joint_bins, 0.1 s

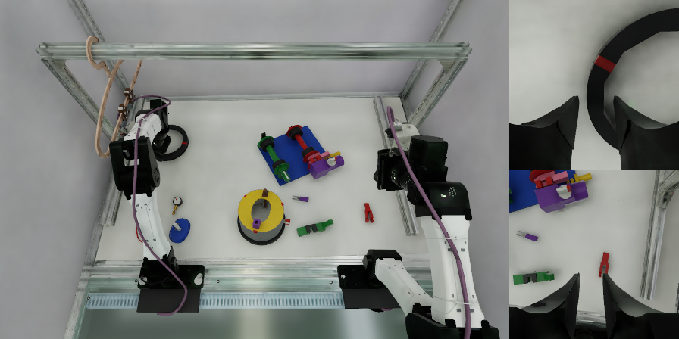R joints -2 48 66 -60 -5 -5, 221 -302 271, 74 7 -67, 10 -100 1, 26. L joints 7 129 102 -53 -28 -71, 462 410 35, 10 49 -87, 98 -18 1, 37. Camera -167 16 969, 51 3 -86, -1 -100 -4

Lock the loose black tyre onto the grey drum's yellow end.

128 128 128 128 128 128 75 128 128 128 128 128 128 9
